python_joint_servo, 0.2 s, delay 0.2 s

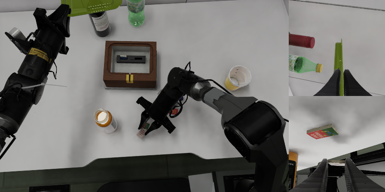R joints 32 124 -72 49 67 50, 208 -1 47, -50 50 -71, -73 -69 3, 20. L joints -12 86 -57 16 -19 -110, 466 187 325, 95 -30 -13, 16 7 99, 3. Camera 97 7 862, 26 -1 -97, -4 -100 0
right.servo_j([0.553, 2.170, -1.250, 0.849, 1.167, 0.875])
right.gripper.move(0.020)
left.servo_j([-0.216, 1.499, -1.001, 0.271, -0.329, -1.914])
left.gripper.move(0.003)

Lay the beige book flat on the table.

right.servo_j([0.627, 2.331, -1.356, 0.979, 1.157, 0.762])
right.gripper.move(0.008)
left.gripper.move(0.000)
